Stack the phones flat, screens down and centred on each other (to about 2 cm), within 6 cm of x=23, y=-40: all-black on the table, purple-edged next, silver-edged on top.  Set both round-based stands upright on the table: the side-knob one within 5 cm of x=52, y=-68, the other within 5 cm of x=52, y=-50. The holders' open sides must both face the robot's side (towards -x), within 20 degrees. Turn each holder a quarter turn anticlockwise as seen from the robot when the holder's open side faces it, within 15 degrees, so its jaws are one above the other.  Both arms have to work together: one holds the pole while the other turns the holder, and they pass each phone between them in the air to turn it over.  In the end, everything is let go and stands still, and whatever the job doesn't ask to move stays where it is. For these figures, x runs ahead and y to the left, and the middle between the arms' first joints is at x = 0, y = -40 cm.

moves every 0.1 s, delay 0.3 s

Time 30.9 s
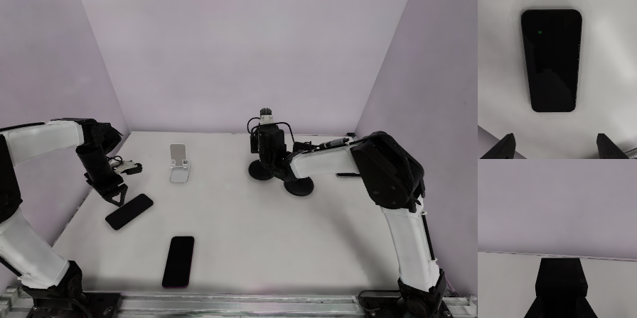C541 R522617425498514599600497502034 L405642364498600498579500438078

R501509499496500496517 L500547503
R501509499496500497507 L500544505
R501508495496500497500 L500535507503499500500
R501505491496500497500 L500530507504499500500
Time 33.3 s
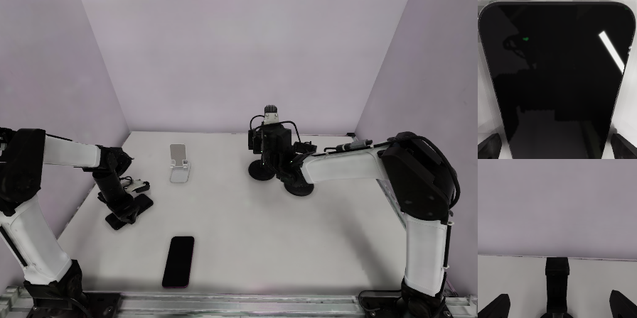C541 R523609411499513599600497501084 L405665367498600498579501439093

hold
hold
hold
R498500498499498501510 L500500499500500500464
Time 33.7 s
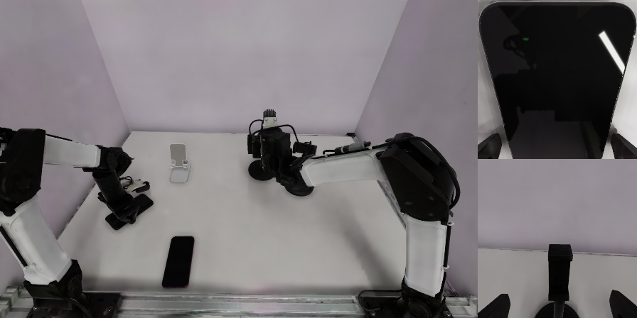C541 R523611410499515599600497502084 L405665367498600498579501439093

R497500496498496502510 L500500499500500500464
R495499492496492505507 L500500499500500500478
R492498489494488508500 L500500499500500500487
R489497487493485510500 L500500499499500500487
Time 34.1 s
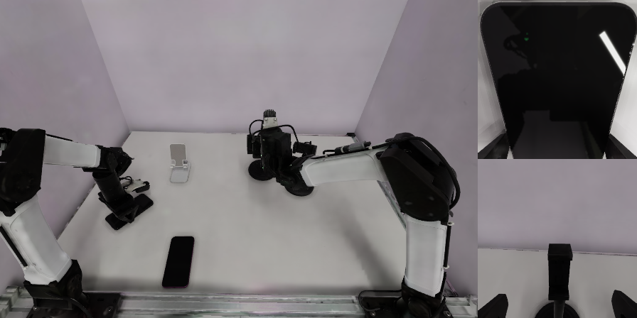C541 R523612410498516599600497502093 L404665367497600499579501439072

R487498486492483511500 L500500499499500500487
R488501485491482511500 L500496499
R489504485490482511500 L500491499
R489505483490481512500 L500483499
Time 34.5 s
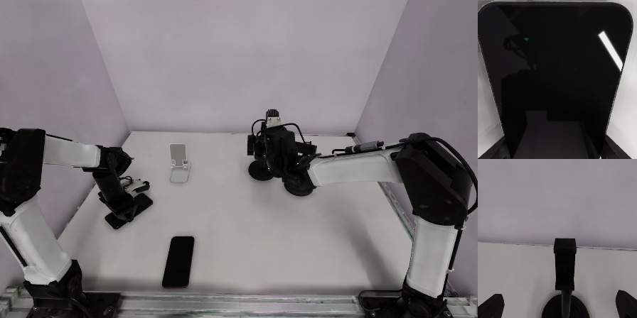C541 R522610406487520597599505512094 L404665367497600499579501439072

R491504483490482512500 L500476499
R494504484490482512500 L503464499500500498490
R495502484490482512500 L506452503502500497490
R495502483490482512500 L519448506504499490490
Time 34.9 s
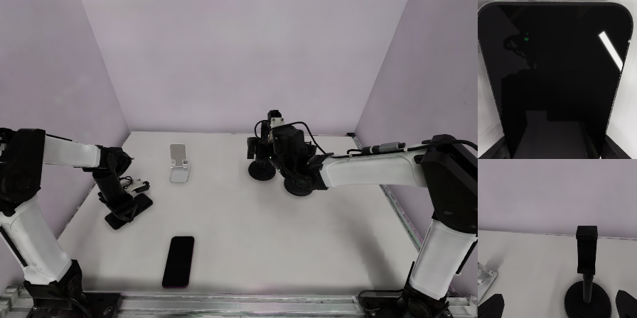C541 R518610399468526591594517528094 L404665366497600497579500439072

R495502482490482512500 L532449505504499484490
R495502487493486509500 L531462502503499484490
R496502487493487509500 L538467498501499481490
R496502487493487509500 L544467497501499478490
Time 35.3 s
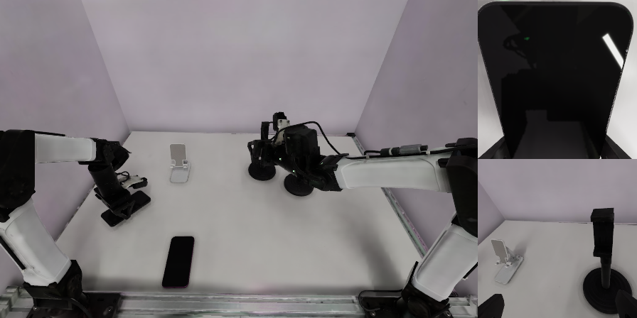C541 R518610393452530582587530540094 L406656365502600496580496440072

R498501489494488508500 L542467501502499480490
R498499488494487509500 L547463502504499477490
R497498487494486510500 L550461503504498475490
R497499488494488509500 L545464503504499477490
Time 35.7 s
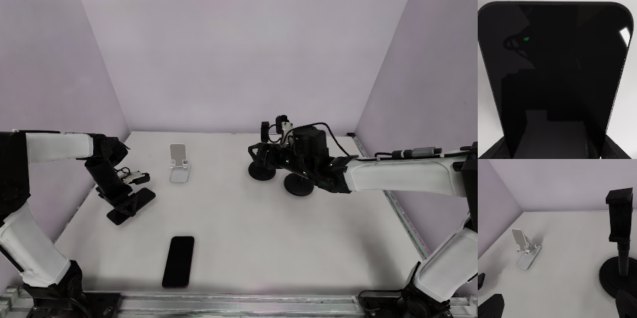C541 R518611389441532574580540546094 L414652362516598492580482443072

R496497487494487510500 L549463501503499475490
R495495486495486511500 L551462500503499474490
R496496488496488509500 L546464501504499476490
R496494488496487510500 L550463499504499474490
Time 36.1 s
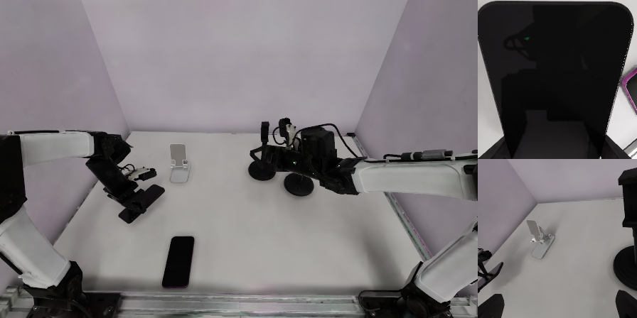C541 R518612385432532566572548550094 L424647361532594492577469445072

R494491488496487512500 L552463499504498472490
R495490490497488511500 L547467498503499475490
R495489489497487512500 L550466498503499473490
R494488488497486512500 L552463499503499472490
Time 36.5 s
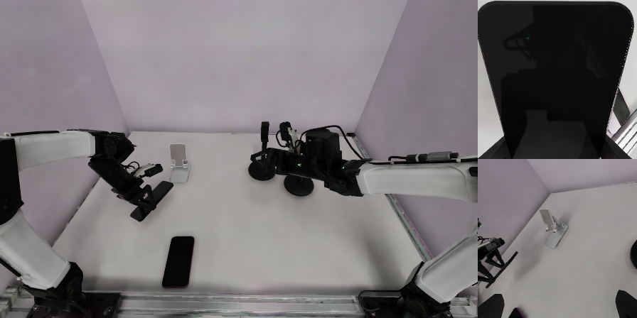C541 R517613380423533556563557553094 L435642359548587493572456447072

R495488490498488511500 L546465500504499474490
R495488488498487512500 L549461499504499472490
R494488487498486513500 L551459499504499470490
R496488489498488512500 L546461500504500472490
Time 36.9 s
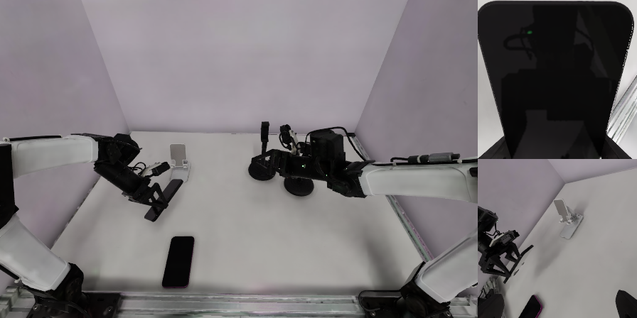C541 R516613376416530545553565554094 L445639357562578493565443450072

R495488489498487512500 L550457500505500471490
R495489487497486512500 L552454501505500469490
R496491489498487511500 L546456501506500472490
R496494488497487511500 L549451500506501469490
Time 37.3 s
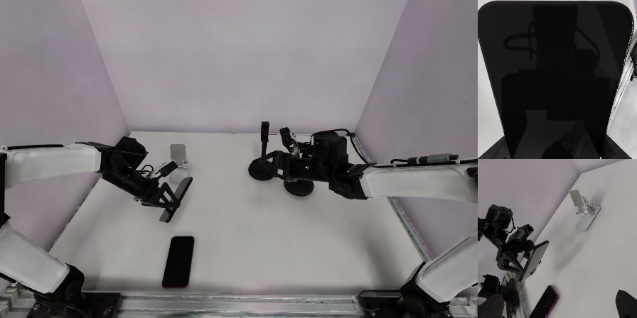C541 R515611371409524534540573555094 L457636355576565495556431455072

R496495487496486511500 L550448502507501468490
R497498489497487509500 L544449502508502471490
R497500489496487510500 L547445500509503469490
R497502489496487509500 L546442501510502469490
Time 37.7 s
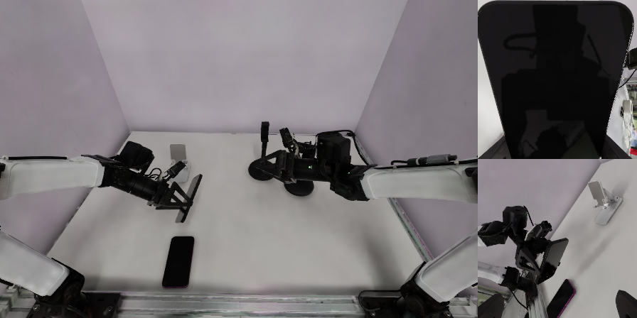C541 R514609367405517525529578555094 L466634354585552498547422459072

R498502490496488509500 L543445500510502470490
R498501491497488508500 L540448499510503472490
R500500493498490508500 L534452502509502475490
R500501494498491507500 L529455502510501478490
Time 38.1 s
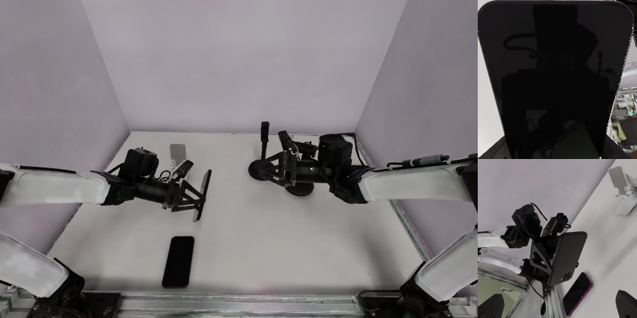C541 R513609363402511514517584552094 L478629352594535499532414461072

R501502495498492505500 L524457502511501480490
R501503497499493504500 L520460502511501483490
R501503498500495504500 L517463502511500484490
R501505500500495503500 L516466501511500486490
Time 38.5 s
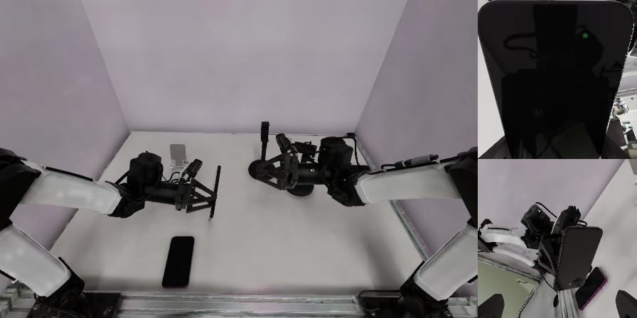C541 R513608360400505506508586550094 L485625351598521499519409462072

R502507500499496503500 L515467499511500486490
R501506500499495503500 L515468499511501487490
R502506501500496502500 L513470500510500487490
R502506502500497502500 L510471500510500489490
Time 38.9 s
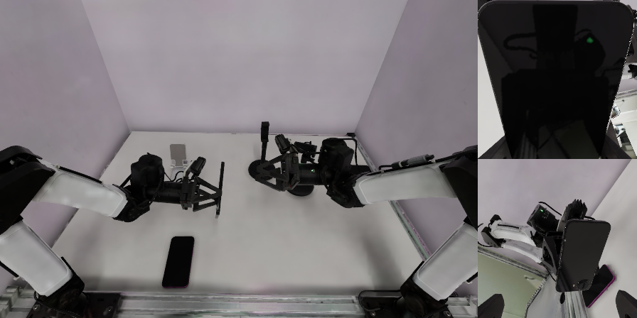C541 R512607359400503502503587549094 L489622352599514500513409462072

R502506503 L508471501511500490490
R502507504 L506472500511501491490
R502508504 L506473500511501491490
R502508504 L506473499511501491490
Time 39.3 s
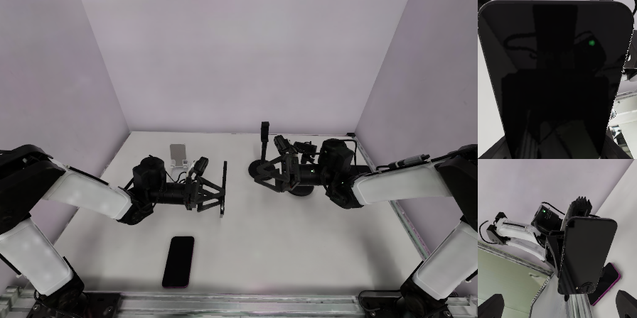C541 R512607358400501500500588548094 L491621352599511501511408462072

R502508504 L505475500510501492490
R502504502 L504479501508501493490
L503483502506501495490
L502486502505500496490
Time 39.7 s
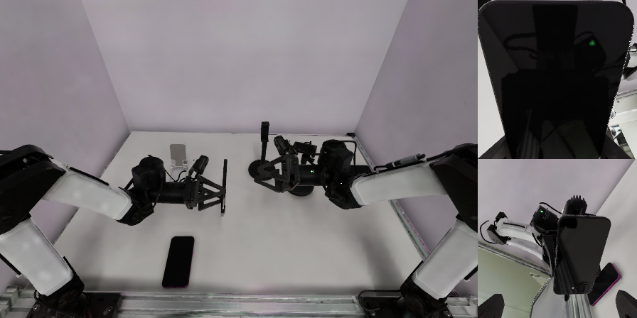C541 R513609359400501499500588547094 L491619351600508501507409458072

L502491502503500498490
L501496501
hold
hold
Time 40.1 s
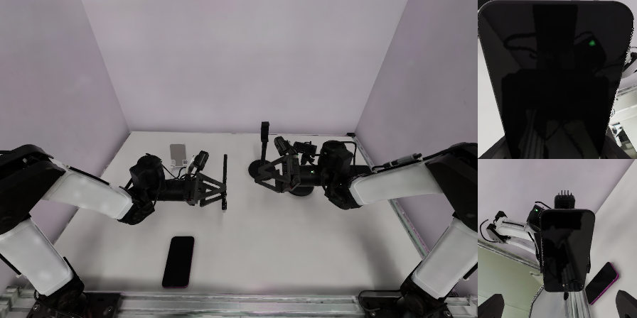C541 R513609359400500498499588548094 L492615351600503501503411454072

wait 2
R493501501
R486502501
R473503502500501501500
R463501504
R466495504502501503500
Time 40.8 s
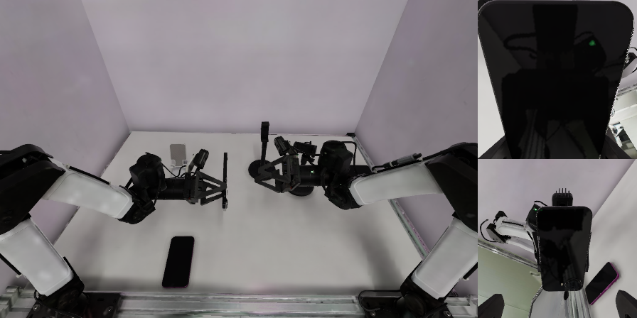C541 R513609359400500498500588547094 L492615352600503501503412453072

R469490505503502504500
R474487506503503504500
R476487505502502504500
R476488502501501503500
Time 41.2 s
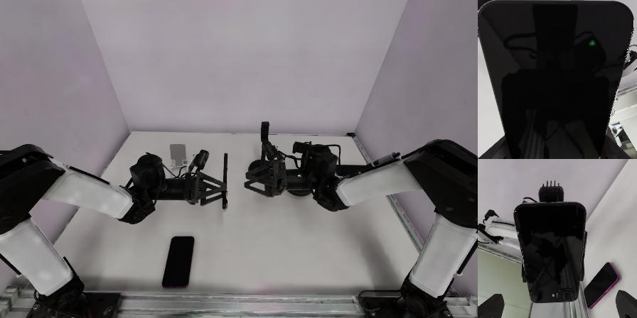C541 R504613359400502497500589546094 L492615352600504501504411454072

R479489502501501503500
R481489503501502503500
R485490502
R485490502
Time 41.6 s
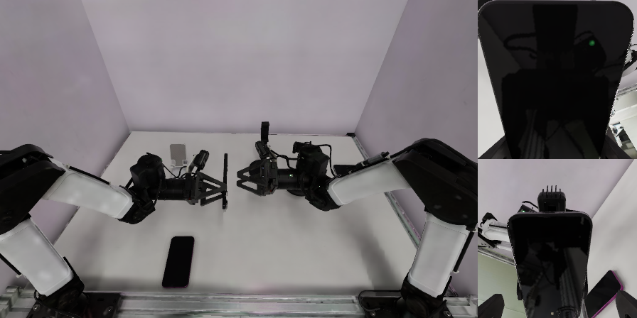C541 R499613360400500498500588547094 L492615352600504501504411454072

R485489502
R485488502
R485490500
R486491500
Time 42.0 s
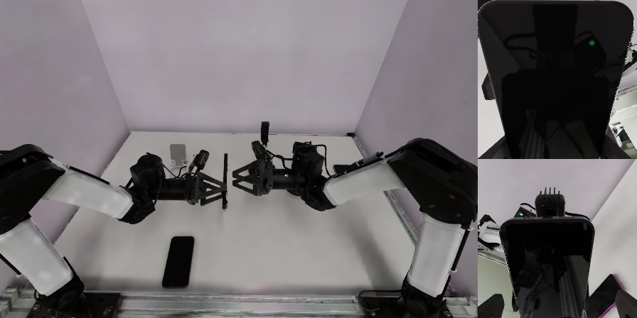C541 R496613360400500499500588547094 L492615352600504501504411454072

R487491500
R488491501
R490491501
R491491501
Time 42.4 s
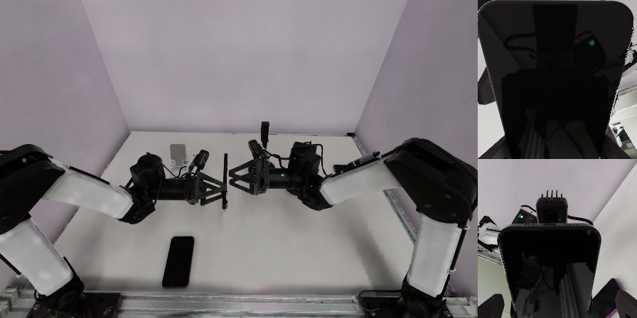C541 R494613360400500499499588548094 L492615352600504501504411454072

R491492500
R492492500
R493494499
R496498500
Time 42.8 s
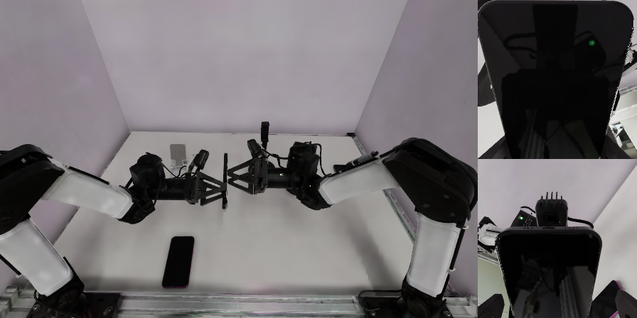C541 R494612360400499500499588548094 L492615352600504501504412454072

hold
hold
hold
hold
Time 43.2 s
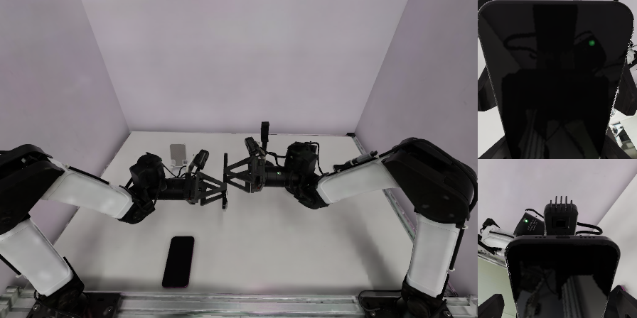C541 R492610360400498500498588548094 L492615352600504501504412454072

hold
R500500500500499500464
R500500500500499500464
R500499500500499500477
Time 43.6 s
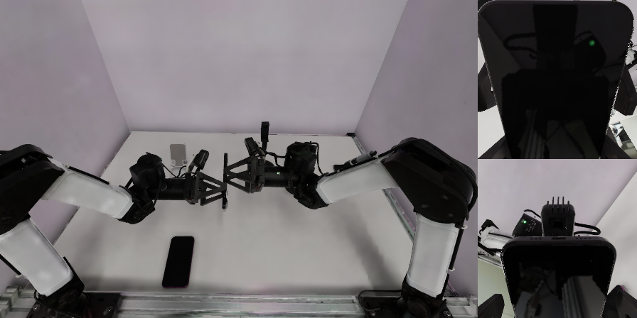C541 R492610360400498500498588548094 L492615352600504501504412454072

R501500499500500500488
R501500499500500500488
R500500499500500500488
hold
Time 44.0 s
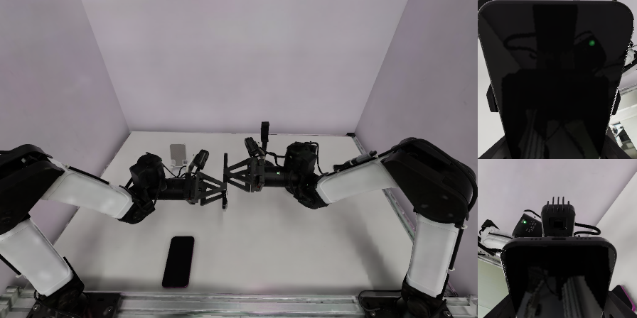C541 R492610360400498500498588548072 L492615352600504501504412454072

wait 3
L500500500500500500523
L500499500500500500523
L500500500500500500519
R501497500 L499505500
R501496499 L499508500498500502500
R501496500 L499508499498500502500
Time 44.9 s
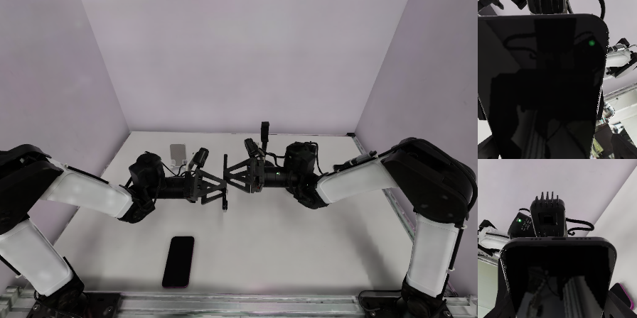C541 R492611360400499500500589546072 L492613352600502501502413452094

R501496499 L499508500
R501496500 L499507500
R501496500 L495507500
R501496499 L492507500
R501500499501500498490 L486507499497500502500
R502503499500501494490 L480507498497501502500
R503510499498503487490 L471506498498500502500
R504515499496505482490 L466506498498500502500
R506517499495506477490 L468509493496500507500
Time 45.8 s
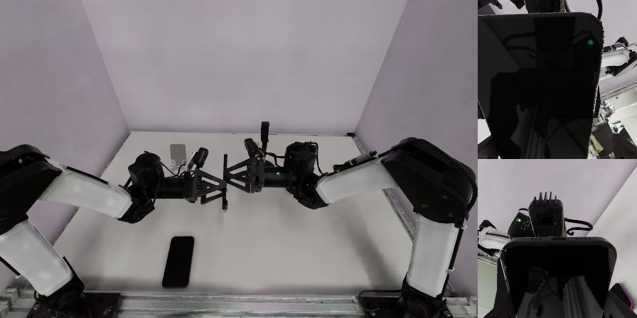C541 R492612360400500500500589546072 L491613351600502501502412452094

R506516499496506475490 L472514489494499512500
R506517500496506473490 L479520485492498518500
R507517500495506472490 L483528483490496522500
R509519499495506472490 L485537484487495526500
